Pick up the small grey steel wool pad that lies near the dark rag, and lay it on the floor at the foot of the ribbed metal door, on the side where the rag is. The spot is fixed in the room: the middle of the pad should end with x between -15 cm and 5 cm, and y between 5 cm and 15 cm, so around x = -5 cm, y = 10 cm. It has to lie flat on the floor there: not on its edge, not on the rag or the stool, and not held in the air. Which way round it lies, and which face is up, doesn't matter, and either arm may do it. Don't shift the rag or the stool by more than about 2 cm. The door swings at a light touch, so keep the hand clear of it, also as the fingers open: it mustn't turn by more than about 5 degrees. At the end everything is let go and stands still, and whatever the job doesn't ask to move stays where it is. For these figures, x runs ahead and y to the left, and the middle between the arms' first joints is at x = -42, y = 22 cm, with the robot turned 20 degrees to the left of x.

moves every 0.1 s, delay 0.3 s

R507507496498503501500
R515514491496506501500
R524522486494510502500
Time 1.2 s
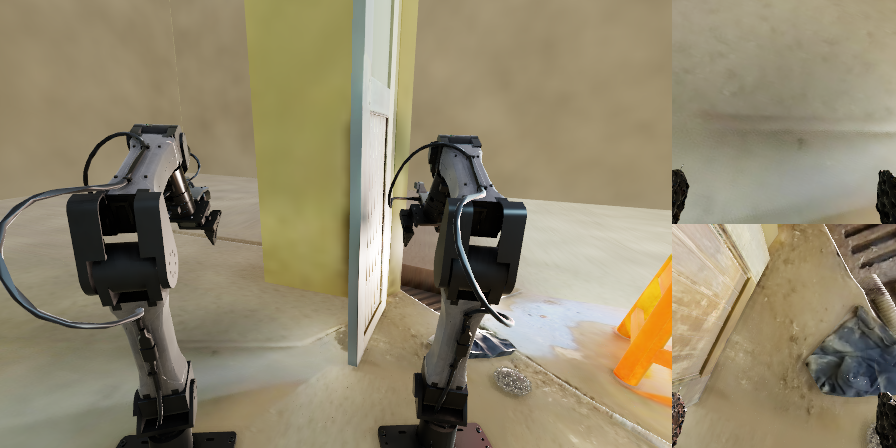C516 R557563427496588546600501507094 L421562418497589546600500505094

R528523483495512503500
R527521482496512502500
R526519481497511502500
R525519482497511502500
R525520483497511502500
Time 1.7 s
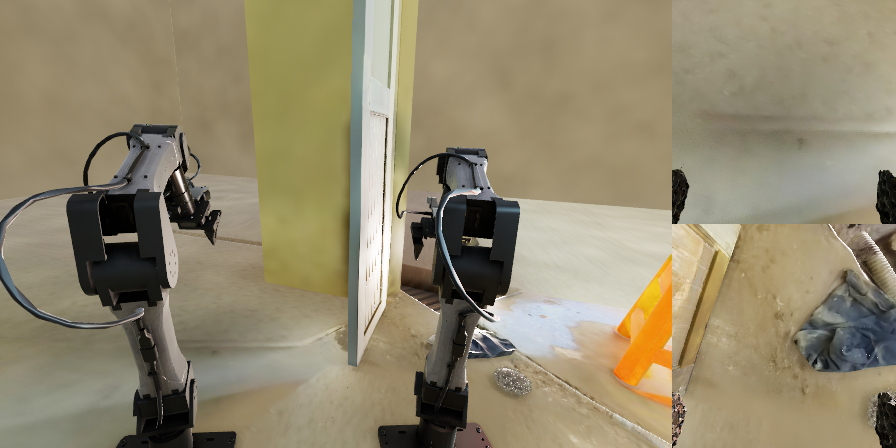C516 R567573422500593536599503491094 L421562418497589546600500505094

R525521483497510502500
R525522483497510502500
R525522484497510502500
R525523484496510502500
R525524485495510502500
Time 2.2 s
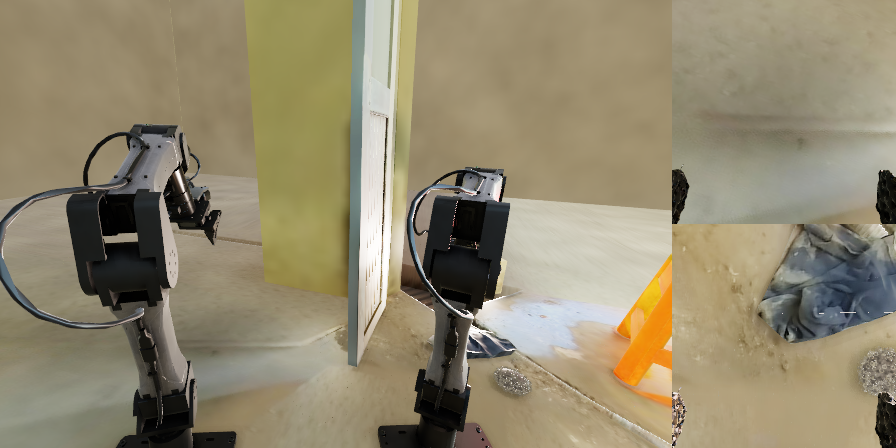C516 R577583415503596527596505473094 L421562418497589546600500505094

R526527485494511503500
R527531485493511503500
R528532484492511503500
R527531485492511502500
R527532484492511502500
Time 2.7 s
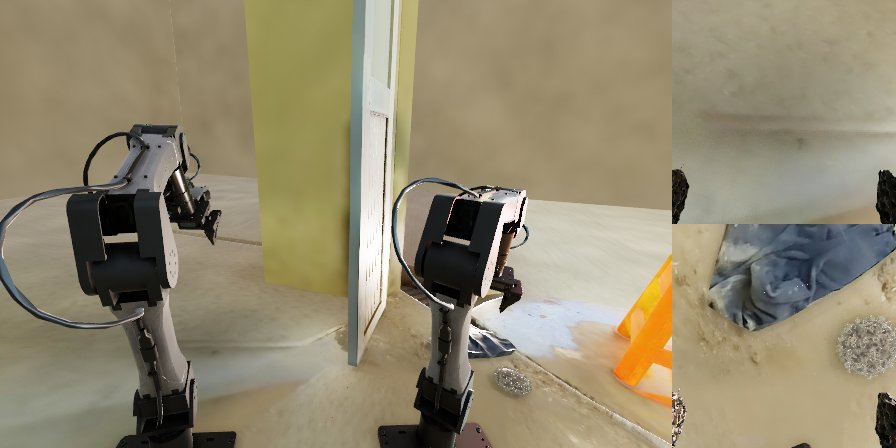C516 R588595408502598519589507454094 L421562418497589546600500505094

R527533484492512501500
R525531484492512502500
R518522488494509501500
R515519490495508501500
R511517491495508501500
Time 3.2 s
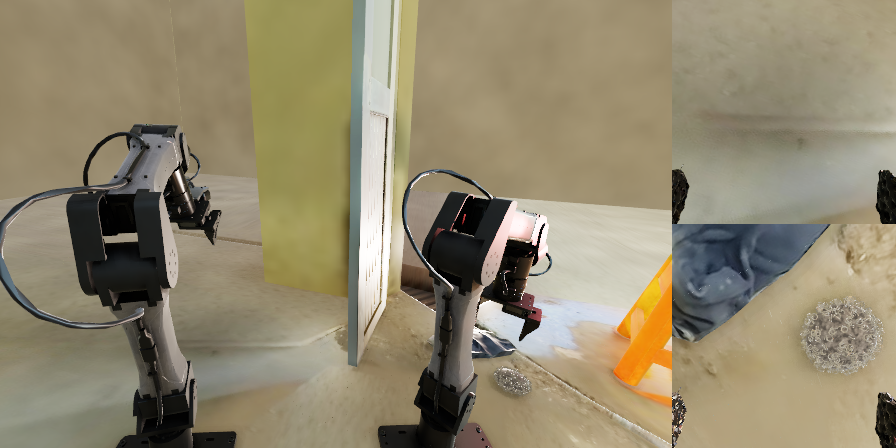C516 R599608402500600509580505441094 L421562418497589546600500505094

R510518490494508502500
R508517490494507502500
R506514490495506502500
R505512490496506501500
R504511491496505502500
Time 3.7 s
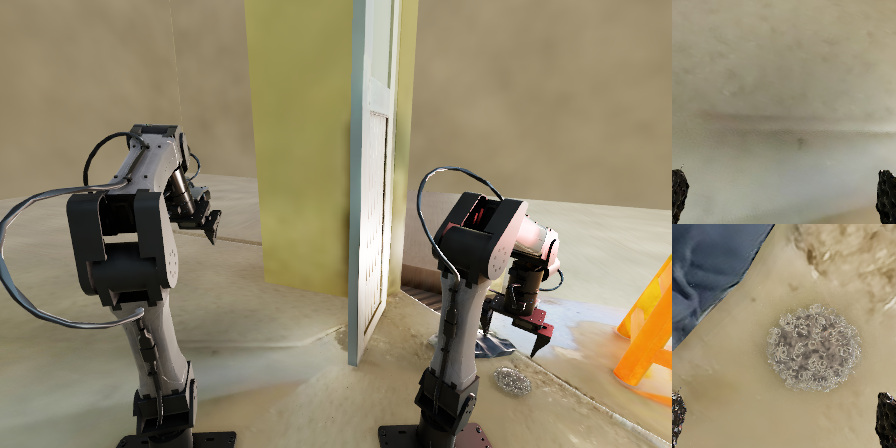C516 R604614400501600505575503434094 L421562418497589546600500505094

R503511491496505502500
R502511492496505502500
R502510492496505502500
R500507492496504502500
R499505493496503502500
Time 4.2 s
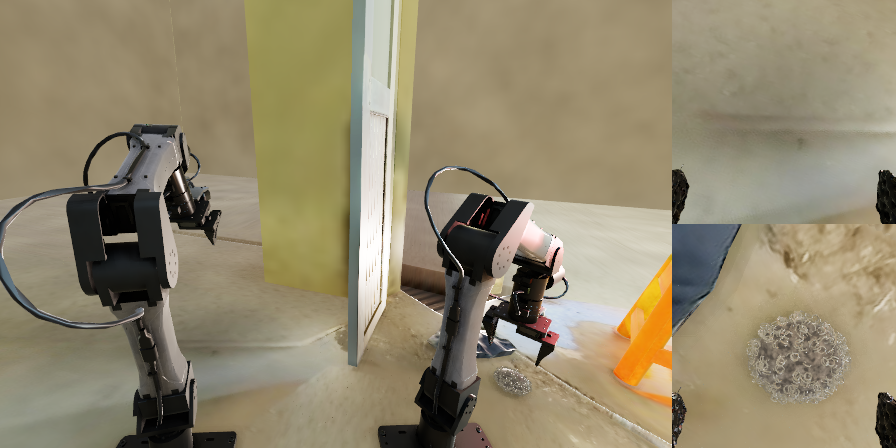C516 R607618399501600503572501431094 L421562418497589546600500505094

R498504493497502502500
R497503493497502502500
R497503493497502502500
R497503493497502503500
R497503493497502503500
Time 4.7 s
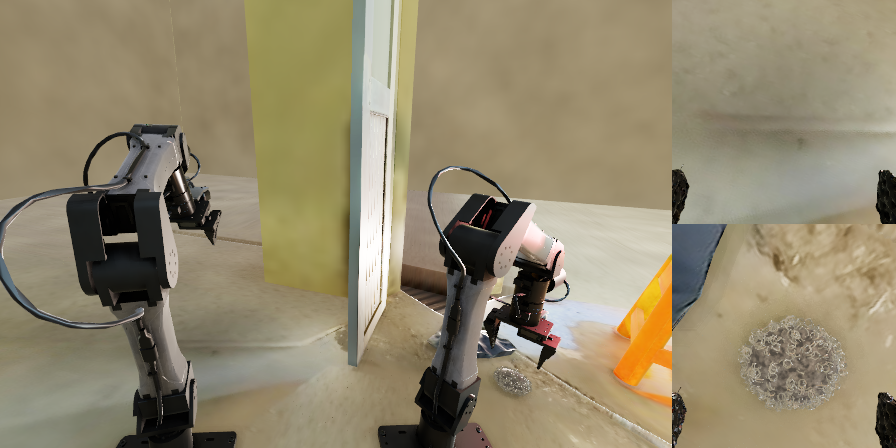C516 R608619398501600502570501429094 L421562418497589546600500505094

R497503493497502503500
R496503494497501503500
R496503494497501502500
R496502494497501502500
R496502494497501502500
R496502495497501502500
R496501495497501502500
R496501495497501502500
R496502495498501502500
R496502495498501502500
R496502495498501502500
R496501495498501502500
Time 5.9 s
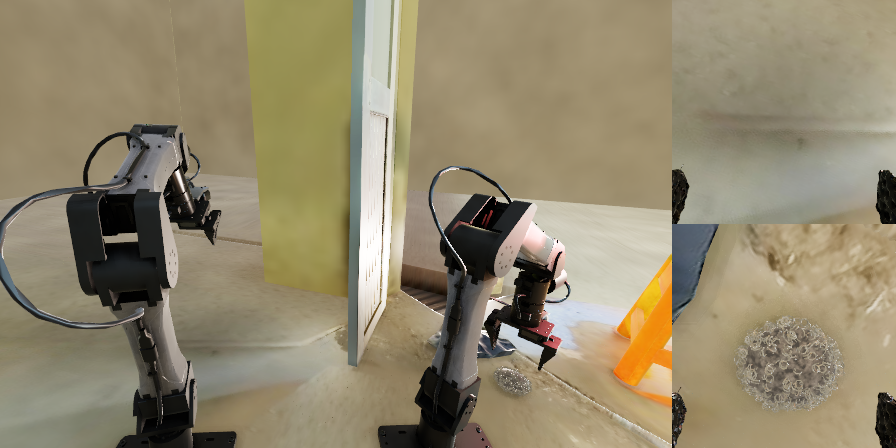C516 R608619398501600501570500428094 L421562418497589546600500505094

R496502495498501502500
R496501495498501502500
R496501495498501502500
R496501496498501502500
R496501496498501502500
R496501496498501502500
R497512492498500502500
R499523488498500502500
R500533488
R504536494
R506528500
R508520503501497497500
R508511504502498497500
R507507503501498497500
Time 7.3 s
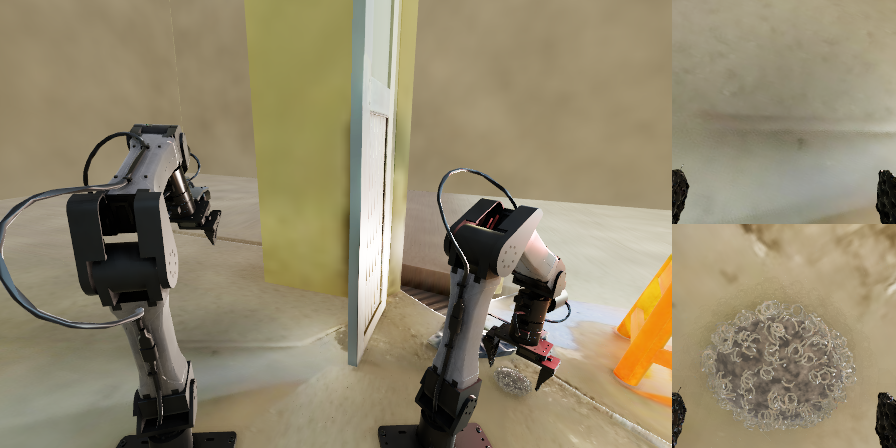C516 R606631393496600498568501427094 L421562418497589546600500505094

R504504501501498498460
R502503500500498499460
R501502500500498500463
R501502500500498500482
R501501500500498500485
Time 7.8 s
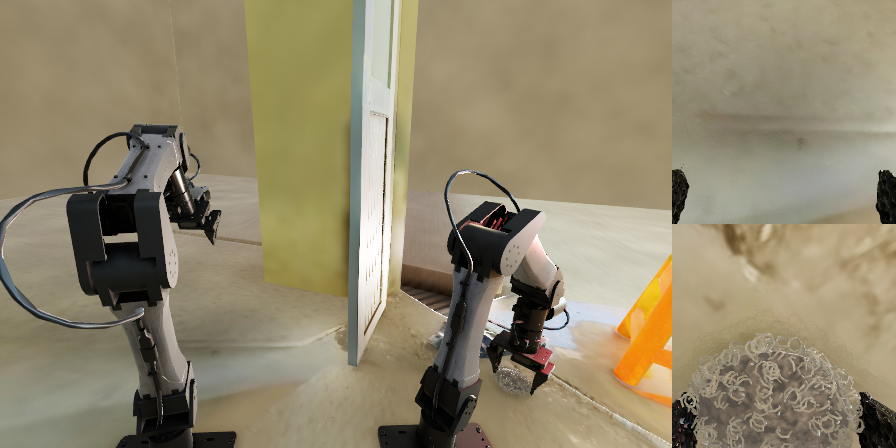C516 R607634394499600500568500427056 L421562418497589546600500505094

R501501500500498500485
R501501500500498500485
R501492500
R501483500
R496467502
R493452505
R493457505
R493468503
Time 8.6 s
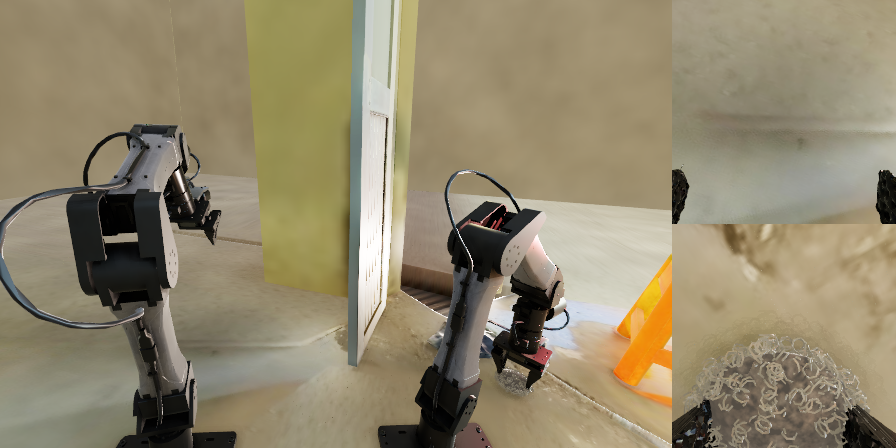C516 R607633394498600499568501427054 L421562418497589546600500505094

R491483500
R493488499
R496488501
R497488502
R498488502
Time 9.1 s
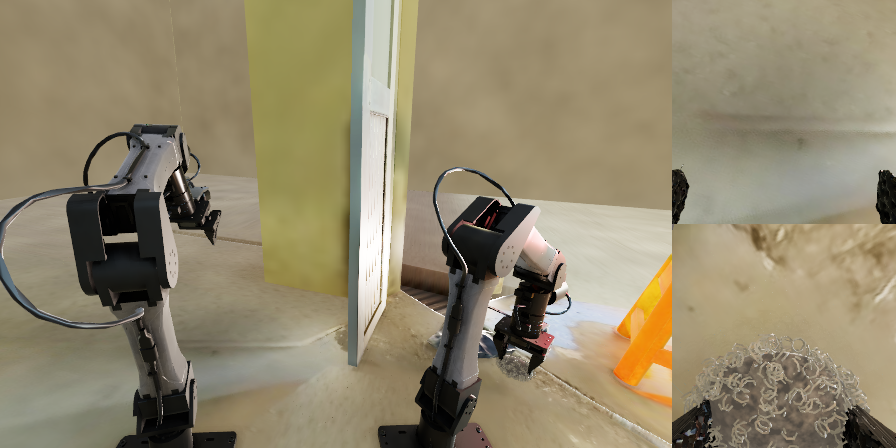C516 R607625395499600499569501427054 L421562418497589546600500505094

R498488502
R498488502
R499488502
R498488502
R500489503
R500489503
R501489503
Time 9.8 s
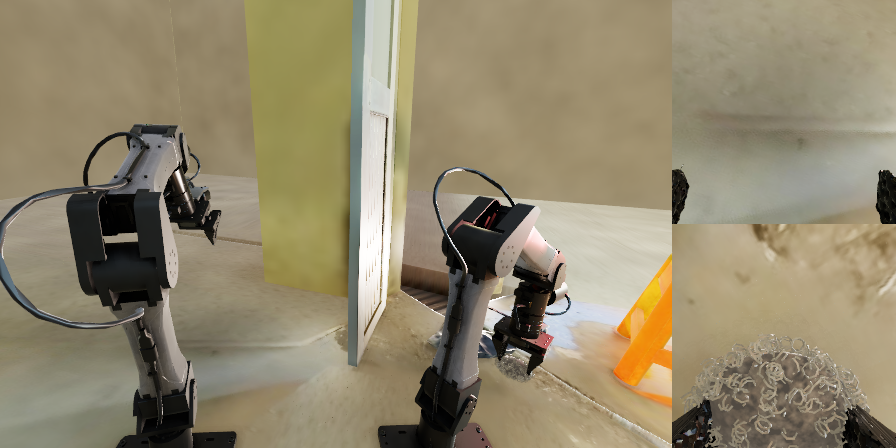C516 R606625394497600498569501427054 L421562418497589546600500505094

R501489503
R501489503
R501489503
R501489503
R501490503
R500494502
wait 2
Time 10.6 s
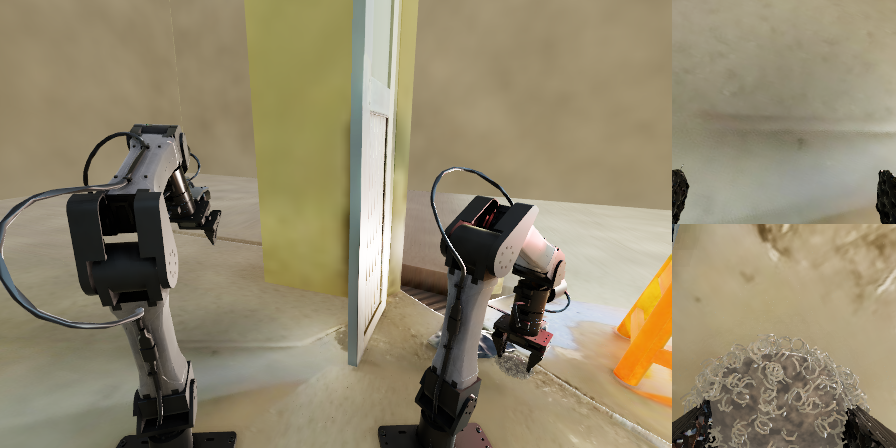C516 R606623395498600499569501428054 L421562418497589546600500505094

hold
hold
R489494507500505500490
R477488514500510500490
R476487515500511500490
R472487515500514500490
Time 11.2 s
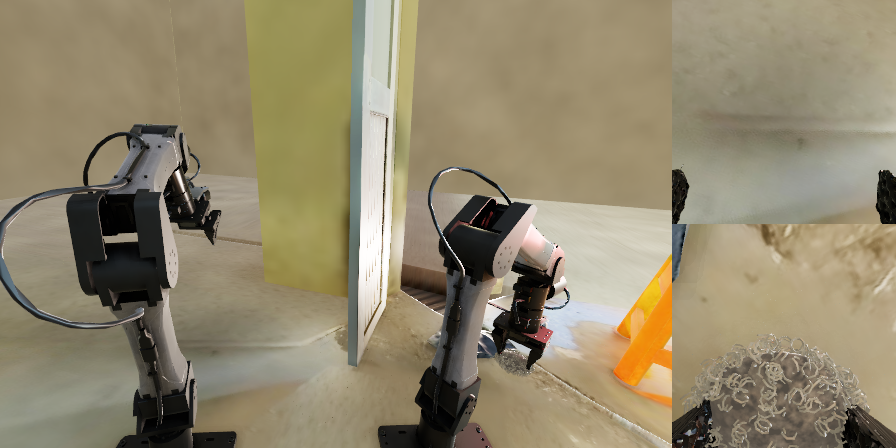C516 R606622396499600499569500427054 L421562418497589546600500505094

R470490515499518501490
R465491518499519501490
R463492519499520501490
R464494519500522501490
R466495519500523501490
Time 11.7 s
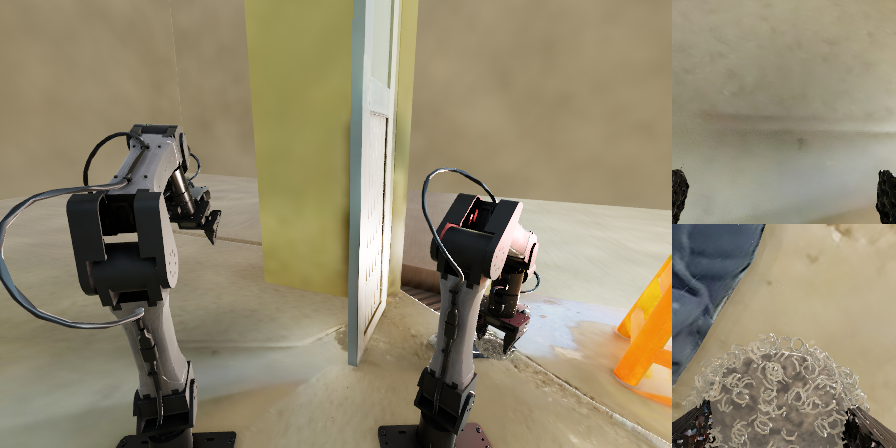C516 R593617404500600499560500420054 L421562418497589546600500505094

R465497520500523501490
R464498521500523500490
R465499521500523500490
R465502521499523501490
R466505521499524501490
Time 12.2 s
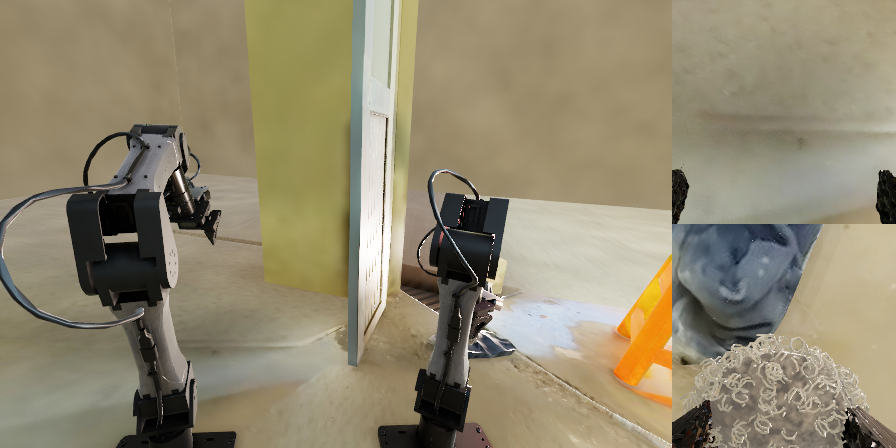C516 R578614413500600499543499410054 L421562418497589546600500505094

R466509520498523501490
R466517520497523501490
R468522522497523501490
R470523524499523501490
R475530525500523500490
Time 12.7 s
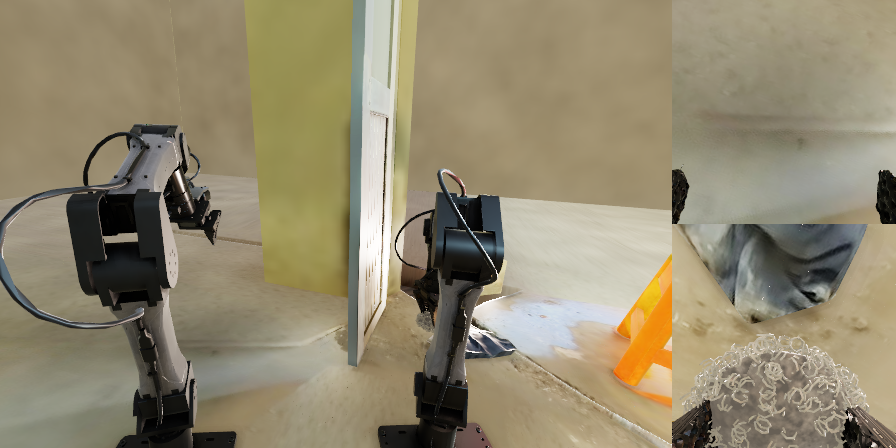C516 R562614421500600500523500403054 L421562418497589546600500505094

R478537523501523500490
R481541521501522500490
R487547515501517500490
R493551507499512500490
R498546503499507500490
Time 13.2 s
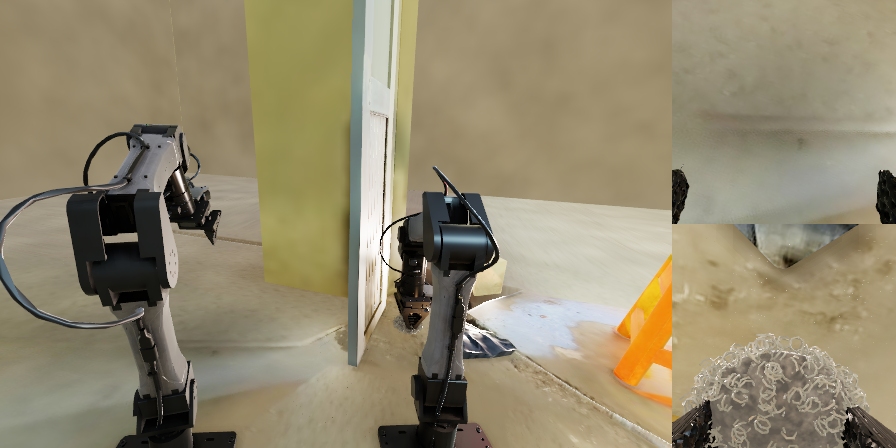C516 R551622429501600499499499400054 L421562418497589546600500505094

R500538502499504501490
R500527502
R500522500
R500519497498501501540
R500518494497501501540
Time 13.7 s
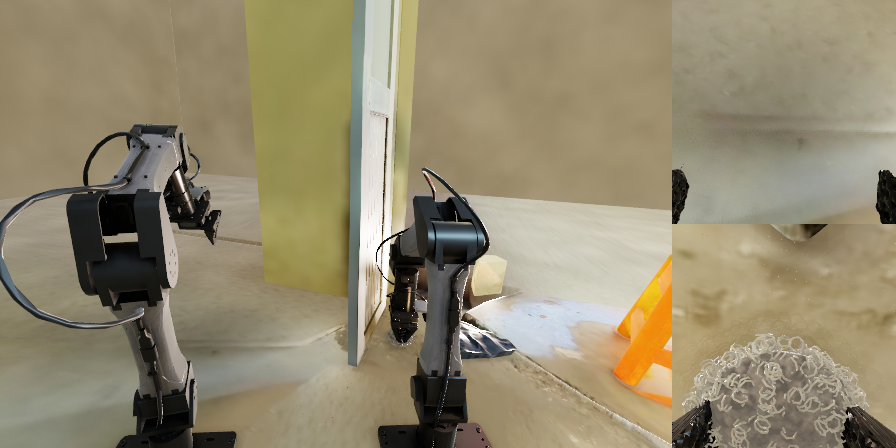C516 R549633431501600500490500401054 L421562418497589546600500505094

R500518493496501501528
R500517492496501501500
R500517492495501501500
R500517491495500501500
R500517491495500501500
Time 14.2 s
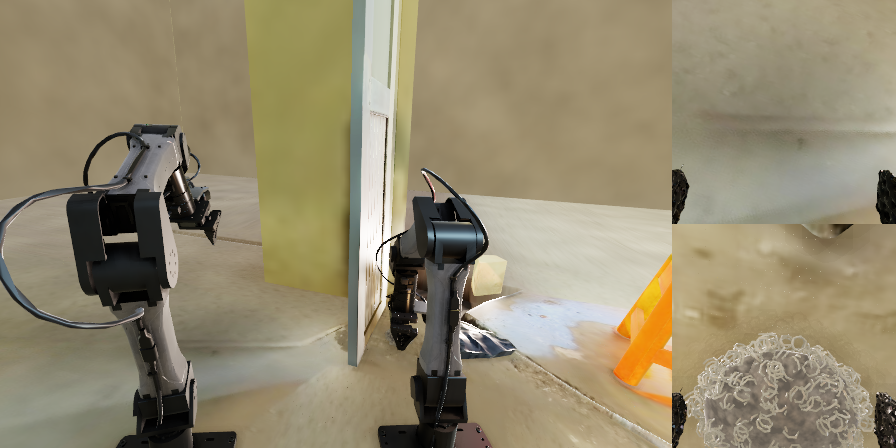C516 R549634432501600503489503401093 L421562418497589546600500505094

R500517491495500501500
R500503491495500501500
R500489491495500501500
R503467490495500501500
R507447491497500501500
R517438486
R526440478496500500500
R522465475492499500500
R512488477491498501500
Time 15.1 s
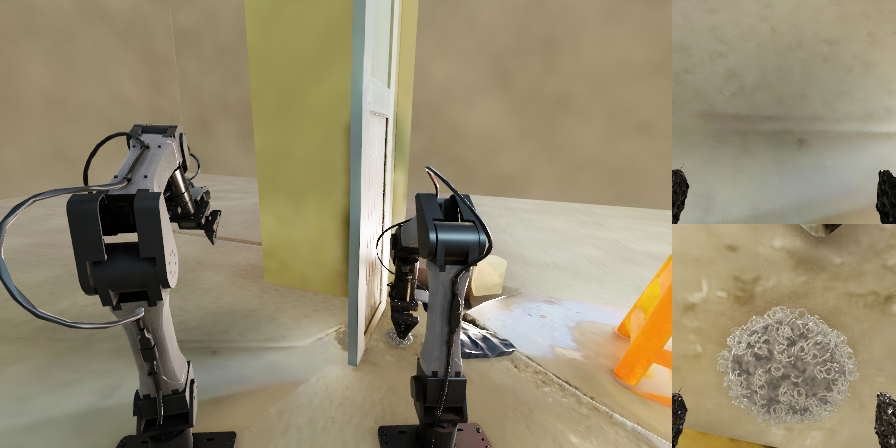C516 R550623434501600504489504401093 L421562418497589546600500505094

R503503482491497501500
R502506487493497501500
R501505492495497500500
R501505494496498500500
R501505495497498500500
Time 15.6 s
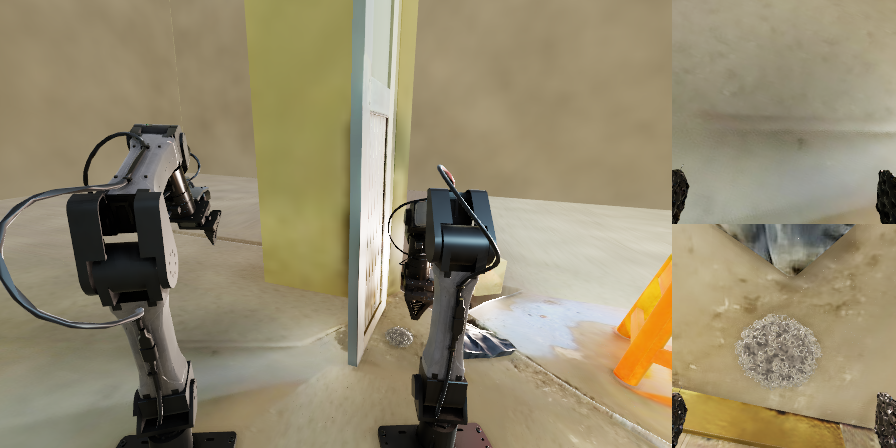C516 R556609430500600502487502401093 L421562418497589546600500505094

R502505495497498500500
R502505495497498500500
R503505496497498500500
R503505495497498500500
R502505496497498500500
R502505496497498500500
R502505495497498500500
R502505496497499500500
R502505496497499500500
R502505496497499500500
R503505495497499500500
R503505495497499500500
R502505496497498500500
R501505496497498500500
R501505496497498500500
R501505496497499500500
R501505496
R502505497
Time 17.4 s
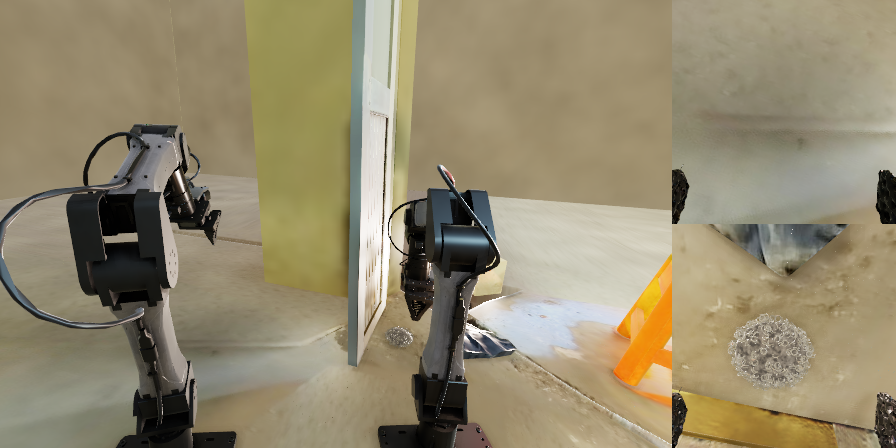C516 R556609429500600501488501401093 L421562418497589546600500505094

R502505497
R502505497
R501505497
R501505497
R501505497
R501505497
R501505497
R501505497
R501505497
R501505497
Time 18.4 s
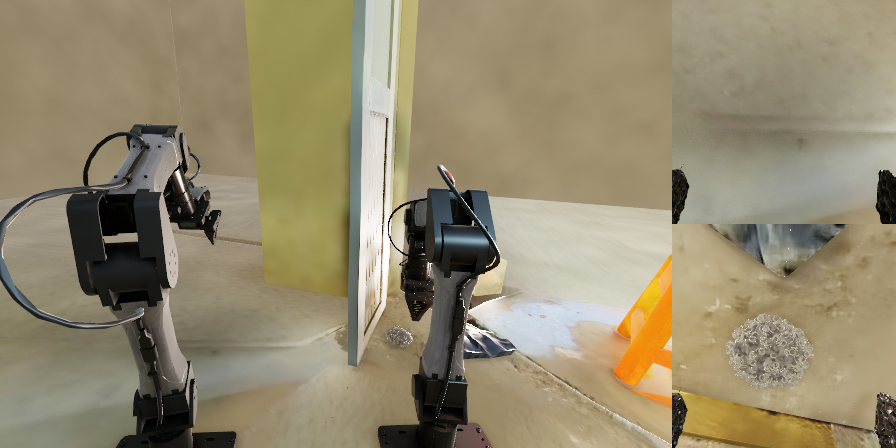C516 R556609429500600500489500401093 L421562418497589546600500505094

done
